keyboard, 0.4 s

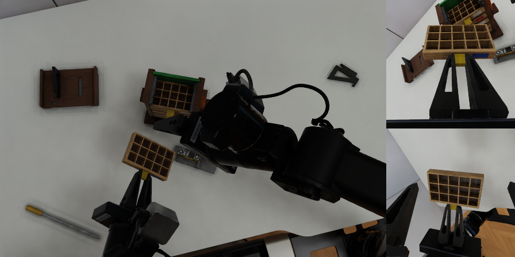R -17 643 112, -65 74 19, 67 67 -33, 96. L -80 660 52, 16 38 91, 79 50 -35, 13. Camera 839, 0 98 20, 100 0 0

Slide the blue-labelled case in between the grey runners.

R> d40 f18 w33 i9 e1 j2 L> d9 f18 w18 i1 q3 l11 x13
